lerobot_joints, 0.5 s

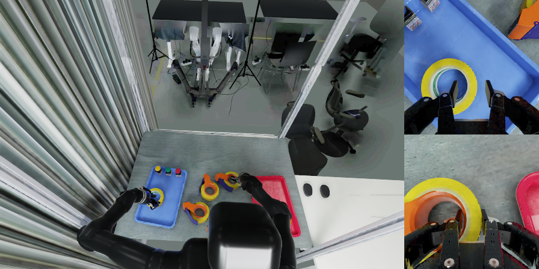R joints -60 -15 82 -50 -9 36 35, 543 -158 34, 36 5 -93, -16 -98 -11, 31. L joints -44 66 -74 -87 -30 -28 -32, 361 347 93, 26 -34 -90, -78 -62 0, 47. Camera -67 69 1284, 62 3 -78, 6 -100 2
{"right_j1.pos": -59.6, "right_j2.pos": -15.0, "right_j3.pos": 81.7, "right_j4.pos": -49.5, "right_j5.pos": -9.5, "right_j6.pos": 35.8, "right_j7.pos": 35.3, "right_grip.pos": 35, "left_j1.pos": -44.5, "left_j2.pos": 65.5, "left_j3.pos": -73.6, "left_j4.pos": -87.3, "left_j5.pos": -30.0, "left_j6.pos": -27.6, "left_j7.pos": -31.5, "left_grip.pos": 53}

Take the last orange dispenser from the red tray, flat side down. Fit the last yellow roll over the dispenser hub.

{"right_j1.pos": -61.7, "right_j2.pos": -21.5, "right_j3.pos": 80.8, "right_j4.pos": -60.8, "right_j5.pos": -10.9, "right_j6.pos": 40.7, "right_j7.pos": 38.3, "right_grip.pos": 53, "left_j1.pos": -44.5, "left_j2.pos": 65.5, "left_j3.pos": -73.6, "left_j4.pos": -87.3, "left_j5.pos": -30.0, "left_j6.pos": -27.7, "left_j7.pos": -31.5, "left_grip.pos": 53}
